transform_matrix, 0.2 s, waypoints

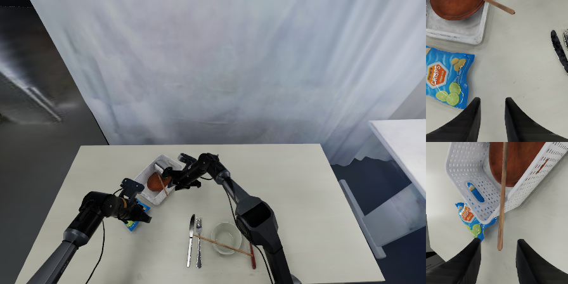R 386 92 160, -1 66 -76, 3 -75 -65, 30. L 260 201 206, 34 -16 -93, -44 -90 0, 19. Camera -68 -34 955, 66 -4 -75, -3 -100 3
right matrix: 0.999 0.034 -0.008 0.386 0.031 -0.755 0.655 0.092 0.016 -0.655 -0.756 0.160; gripper: 0.030
left matrix: 0.834 -0.436 0.337 0.260 -0.404 -0.900 -0.164 0.201 0.375 0.000 -0.927 0.206; gripper: 0.019

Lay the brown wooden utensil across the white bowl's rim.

right matrix: 1.000 0.027 -0.012 0.385 0.029 -0.758 0.652 0.094 0.009 -0.652 -0.758 0.156
left matrix: 0.832 -0.437 0.341 0.261 -0.407 -0.899 -0.159 0.202 0.377 -0.006 -0.926 0.207; gripper: 0.020
